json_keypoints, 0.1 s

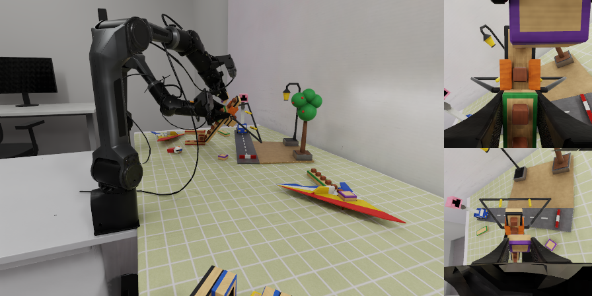R 363 0 256, 65 36 -68, -13 -82 -56, 30. L 395 60 180, 99 -7 -14, -14 -81 -57, 31. Camera 32 -842 319, 35 89 -28, 93 -36 1
{"right": {"points": [285.8, -42.4, 336.7, 366.6, 21.0, 269.6, 360.1, -20.5, 241.6]}, "left": {"points": [276.9, 67.8, 197.2, 391.8, 39.1, 165.3, 398.9, 80.7, 194.6]}}

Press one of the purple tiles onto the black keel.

{"right": {"points": [304.2, -33.4, 333.5, 383.0, 19.4, 259.4, 380.4, 3.2, 247.9]}, "left": {"points": [276.7, 68.2, 199.5, 394.0, 51.8, 177.7, 396.6, 67.9, 189.2]}}
